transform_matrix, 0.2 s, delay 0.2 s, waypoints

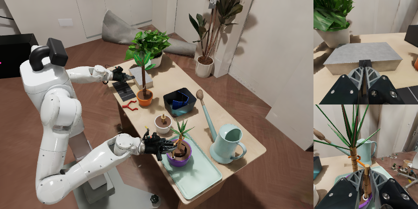R 405 -396 185, 92 -27 -28, -28 -96 -1, 10. L 470 320 50, 89 -10 -44, -11 -99 0, 0. Camera 83 -829 1082, 31 59 -74, 89 -46 0
right matrix: 0.268 -0.284 0.920 0.405 -0.086 -0.959 -0.271 -0.396 0.960 -0.006 -0.281 0.185; gripper: 0.010
left matrix: 0.437 -0.108 0.893 0.470 -0.046 -0.994 -0.098 0.320 0.898 0.002 -0.439 0.050; gripper: 0.000

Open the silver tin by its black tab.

right matrix: 0.265 -0.282 0.922 0.407 -0.084 -0.959 -0.269 -0.396 0.961 -0.006 -0.278 0.176; gripper: 0.000
left matrix: 0.428 -0.121 0.896 0.474 -0.046 -0.993 -0.112 0.320 0.903 0.007 -0.430 0.053
